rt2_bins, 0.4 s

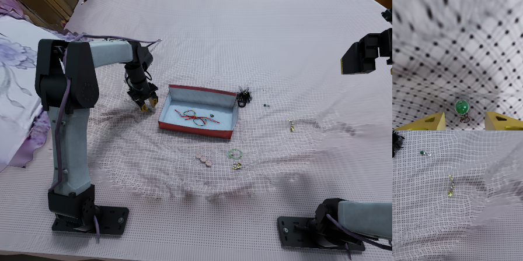R 275 -356 314, 50 -1 -86, 0 -100 1, 94. L 427 237 21, -6 -5 -100, 69 -73 0, 27. Camera -69 -5 548, 59 6 -81, 6 -100 -3

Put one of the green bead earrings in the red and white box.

0 128 128 128 128 128 128 0 128 128 128 128 128 128 181
